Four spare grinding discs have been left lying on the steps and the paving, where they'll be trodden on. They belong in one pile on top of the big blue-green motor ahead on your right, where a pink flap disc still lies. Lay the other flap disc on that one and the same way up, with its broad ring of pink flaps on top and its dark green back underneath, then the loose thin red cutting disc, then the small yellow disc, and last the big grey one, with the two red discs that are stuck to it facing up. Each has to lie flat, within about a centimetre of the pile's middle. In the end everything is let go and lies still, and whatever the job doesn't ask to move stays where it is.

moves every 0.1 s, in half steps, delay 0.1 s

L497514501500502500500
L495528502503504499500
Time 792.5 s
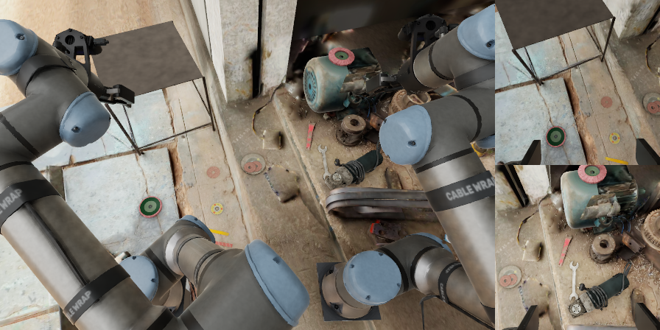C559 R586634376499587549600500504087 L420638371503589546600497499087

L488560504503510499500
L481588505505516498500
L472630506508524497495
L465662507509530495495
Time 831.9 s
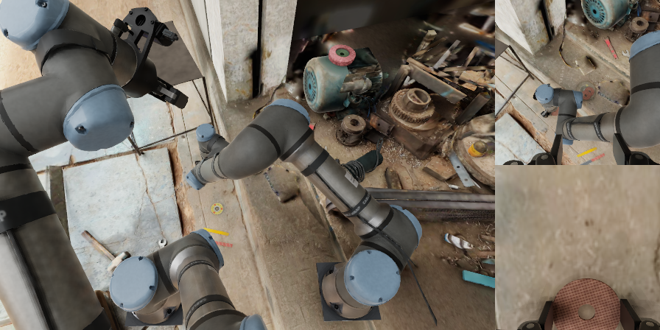C559 R461809419500600500598500520064 L464619358528587541583499445051

R503408508
R508368518501504498490
R511336526
R519312534500506500490
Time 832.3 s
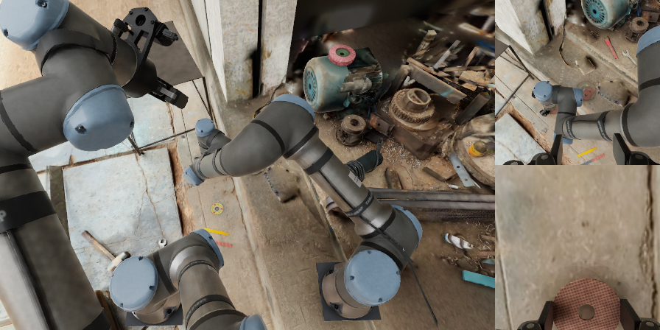C559 R461800419500600500598500519064 L464619358528587541583499445051

R525296540500508500490
R543292548500508500490
R561294553500508500490
R587306561500508500490
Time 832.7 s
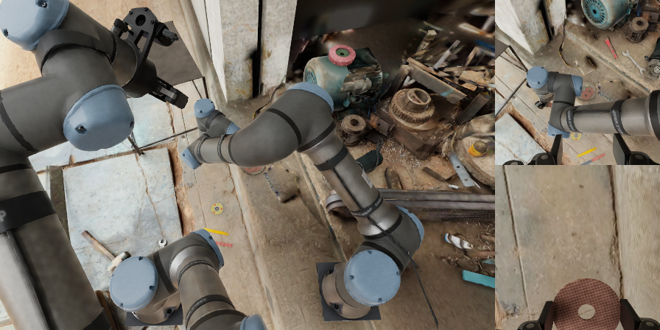C559 R464777424500600500599500516064 L464619358528587541583499445051

R609318566500508500490
R629332571500508500490
R642340575500508500490
R648346577500508500490
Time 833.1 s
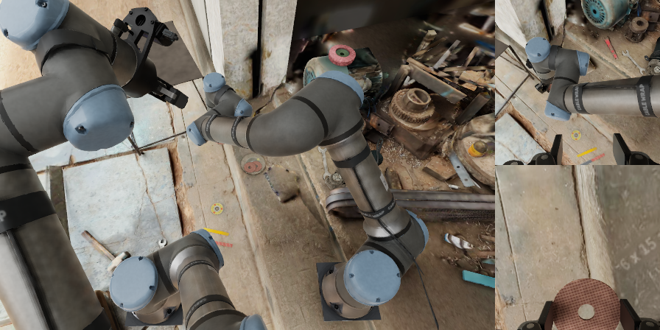C559 R476755432500600500599500513064 L464619358528587541583499445051

R652350579500508500490
R653350579502508501490
R653350579502508501490
R655350580502508501490
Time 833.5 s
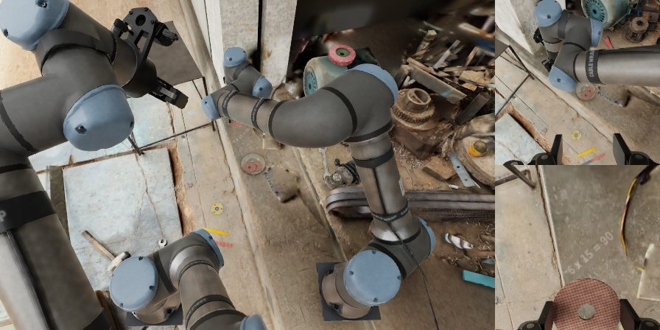C559 R494737441500600499600500510064 L464619358528587541583499445051

R655350580501508498490
R655350580501508498490
R655350580501508498490
R657352581500508500490
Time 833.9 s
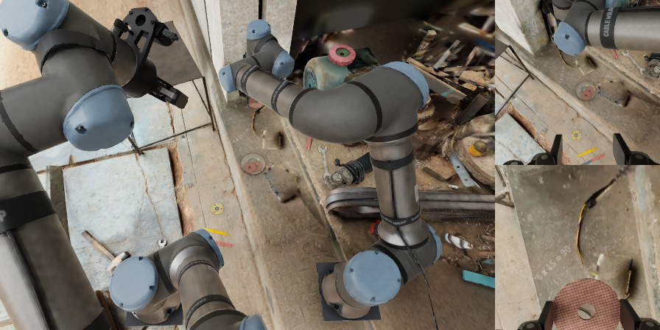C559 R512720451500600499600500506064 L464619358528587541583499445051

R659354582500508500490
R666364585500508500490
R671374584502508501490
R680394588502508501490
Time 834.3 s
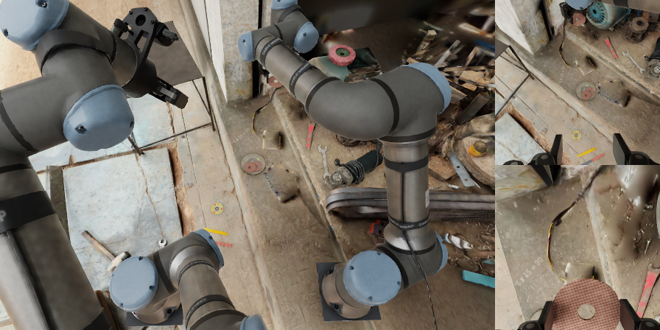C559 R531703461500600499600500503064 L464619358528587541583499445051

R686414588500510500490
R694434591500510500490
R698452593500508500490
R700470592500508500490
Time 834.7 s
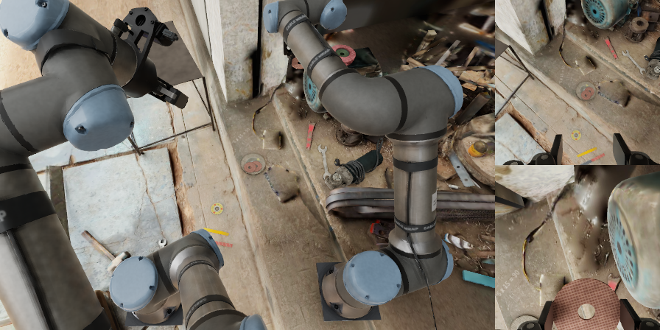C559 R553692472500600500600500499064 L464619358528587541583499445051

R698482591500508500490
R686490584500508500490
R675496579500506500490
R648510566501506498490
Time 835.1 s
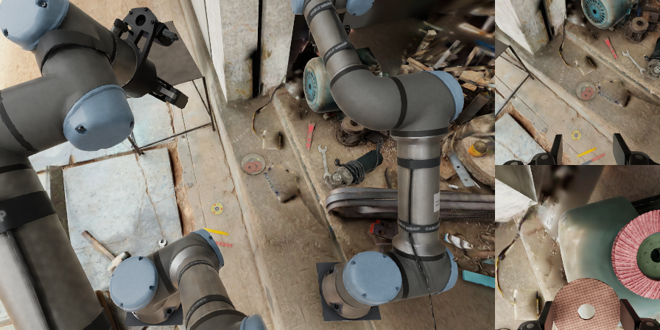C559 R576689483500600500600500496064 L464619358528587541583499445051

R626524556
R590538539
R561546525
R536544512
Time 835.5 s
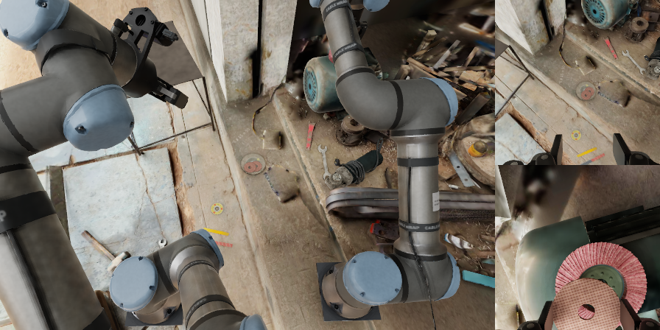C559 R591691490500600500600500494064 L464619358528587541583499445051

R519538508
R511528505
R506520500
R504512500498500499514
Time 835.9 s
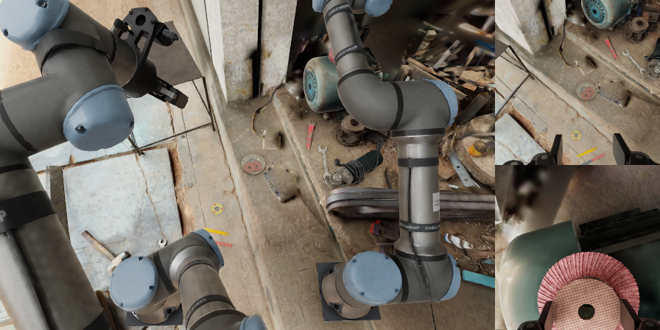C559 R594696491500600500600500494064 L464619358528587541583499445051

R504506500498500499509
R502502501498500499509
R502500501500500500509
R502500501500500500508
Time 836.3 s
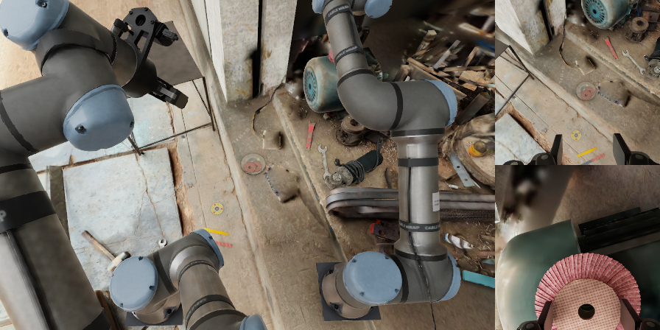C559 R595697491500600500600500494070 L464619358528587541583499445051

hold
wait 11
R498486499
R499474497
R484456487
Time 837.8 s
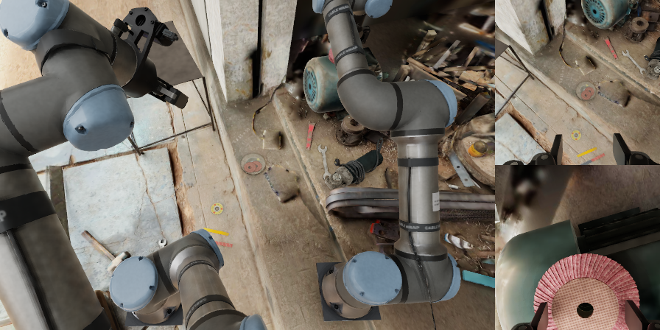C559 R595697491500600500600500494073 L464619358528587541583499445051

R469446476
R433454451500498500500
R404460429
R373476403500494500500
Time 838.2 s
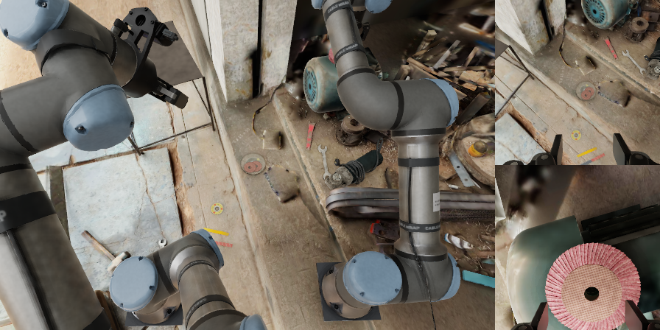C559 R591692489500600499600500494073 L464619358528587541583499445051

R350484385500494500500
R336494373500492500500
R328500366502492501500
R325514362502492501500
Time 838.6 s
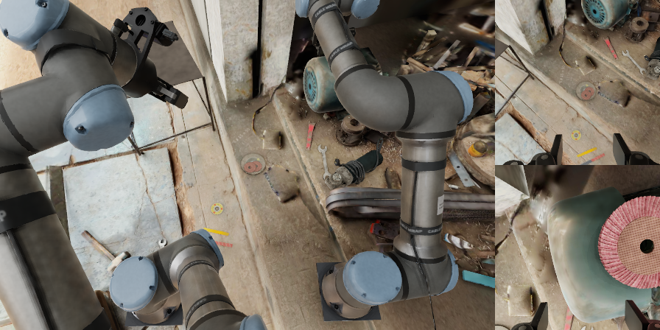C559 R575690476500600499600500496073 L464619358528587541583499445051

R326524360502492501500
R328544359502492501500
R333558359500492500500
R340578362500492500500
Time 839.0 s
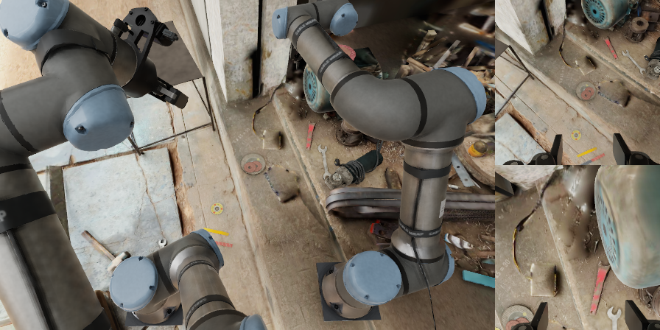C559 R554693460500600500600500500073 L464619358528587541583499445051

R348594365500492500500
R354610370500492500500
R360620372500492500500
R363626374502492501500
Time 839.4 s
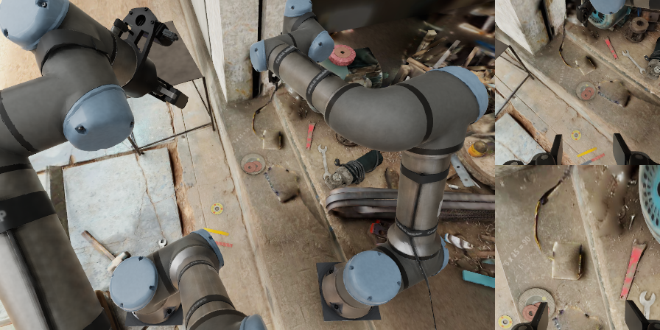C559 R535704444500600499600500503073 L464619358528587541583499445051

R365630374502492501500
R367632375502492501496
R367632375500492500500
R366632377500492500495
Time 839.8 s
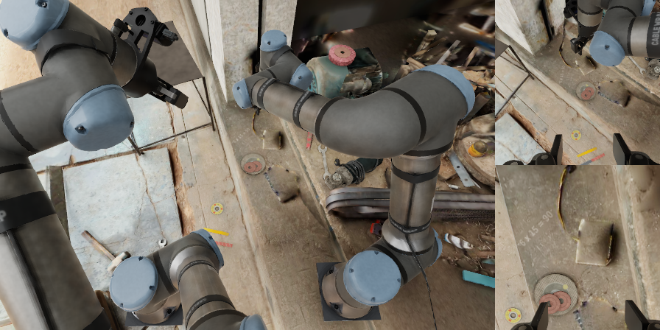C559 R519720429500600500600500506073 L464619358528587541583499445051

R366634377500492500490
R367636375500494500500
R369636376500494500500
R369638376500494500500
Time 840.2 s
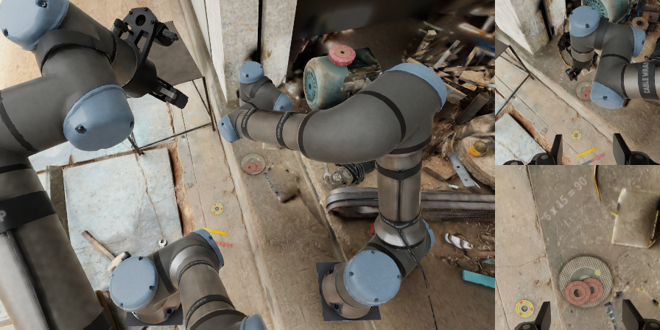C559 R502736414500600500600500510067 L464619358528587541583499445051

R369638376500492500504
R373642377500492500500
R377646377500492500500
R391656380500492500500
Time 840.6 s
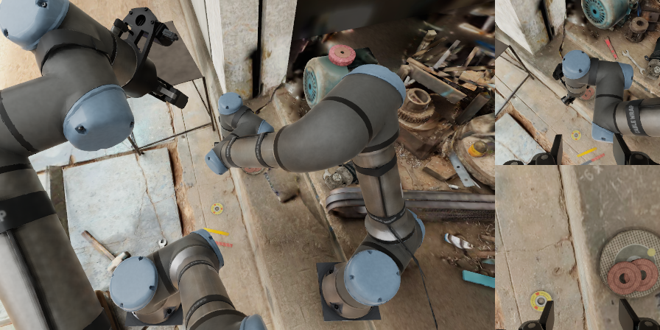C559 R487752400501600500599499513064 L464619358528587541583499445051

R403666383500492500500
R423672391500492500500
R439676400500492500500
R454664412500494500500
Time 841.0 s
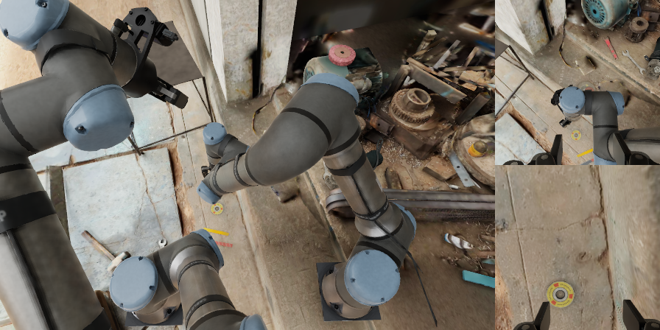C559 R474772386501600500599499516069 L464619358528587541583499445051

R462652422
R471628434500496500500
R477610445
R482584458
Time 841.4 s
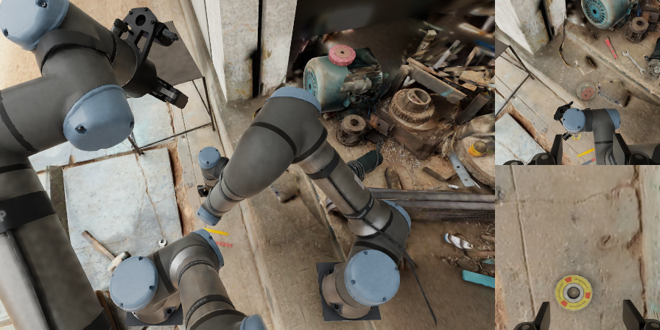C559 R470790377501600500598499518069 L464619358528587541583499445051

R487562469500496500500
R489540480
R492522488
R494512493
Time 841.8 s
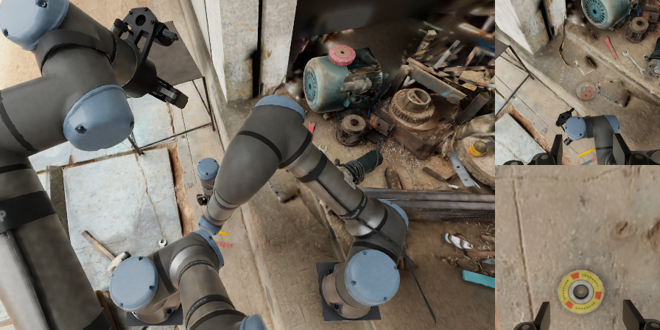C559 R468799373501600500598499519069 L464619358528587541583499445051

R497506497
R496502498
hold
hold
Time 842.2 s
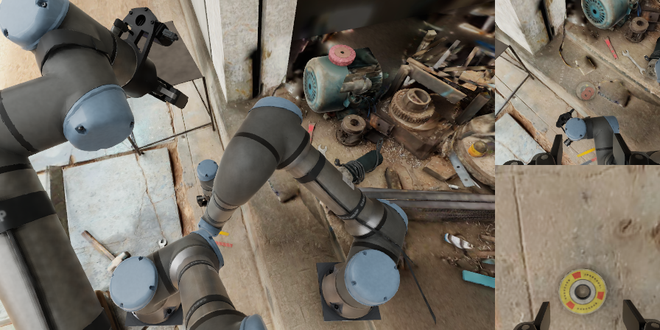C559 R468800372501600500598499520069 L464619358528587541583499445051

hold
R497514501
R497528501
R497542503
R498550504
R499548502
R499544502
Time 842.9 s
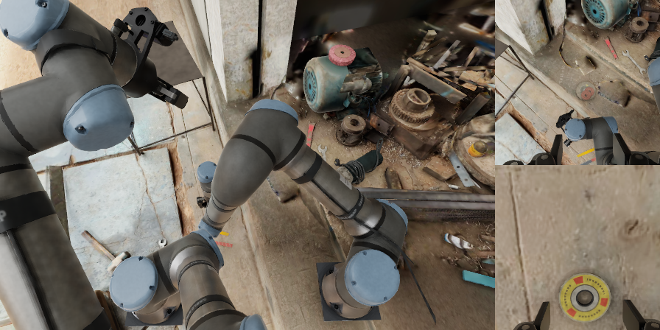C559 R467804372501600500598499520069 L464619358528587541583499445051

R501532503
R501522503
R501512503
R500506500
